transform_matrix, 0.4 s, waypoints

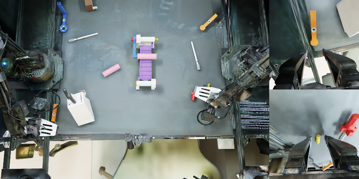R -111 -305 18, 31 -10 -94, 28 96 -1, 32. L -264 407 74, 13 -4 -99, -19 -98 1, 39. Camera -291 28 1039, 18 1 -98, -1 -100 -1
right matrix: -0.908 0.279 0.313 -0.111 0.261 0.960 -0.097 -0.305 -0.328 -0.006 -0.945 0.018; gripper: 0.032
left matrix: 0.973 -0.187 0.133 -0.264 -0.184 -0.982 -0.036 0.407 0.137 0.010 -0.990 0.074; gripper: 0.039

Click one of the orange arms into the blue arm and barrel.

right matrix: -0.908 0.279 0.313 -0.110 0.261 0.960 -0.097 -0.305 -0.328 -0.006 -0.945 0.016; gripper: 0.029
left matrix: 0.973 -0.188 0.133 -0.264 -0.185 -0.982 -0.036 0.407 0.137 0.010 -0.990 0.074
